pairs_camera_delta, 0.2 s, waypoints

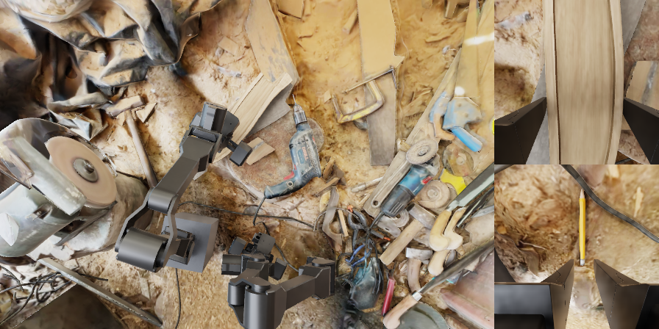R 34 308 1010, 2 9 100, 89 45 -6, 21. L -57 -87 887, 26 -23 94, 80 60 -8, 75. Camera 903, 0 -12 -99

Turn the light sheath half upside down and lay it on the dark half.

R: position x=+6 y=-12 z=+24 rotation rx=+3.2 ry=+1.3 rz=-1.4 grip=-2 | L: position x=-2 y=+2 z=+10 rotation rx=+0.0 ry=-0.1 rz=+0.0 grip=-13
